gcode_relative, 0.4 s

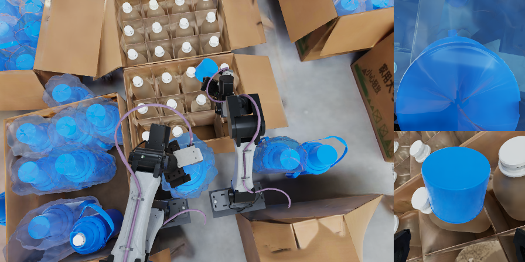R 523 -163 416, 79 12 -60, -24 -84 -48, 89. L 150 31 622, -6 -39 -92, -98 -17 14, 86. Camera 83 -5 1397, 22 -4 -97, -18 -98 0

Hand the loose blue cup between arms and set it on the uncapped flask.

T1 G91 G1 X6.2 Y1.3 Z-8.1 A0.0 B0.0 C0.0 S89.6
T2 G91 G1 X-9.4 Y-0.1 Z-94.0 A-0.4 B-1.7 C-5.8 S44.8
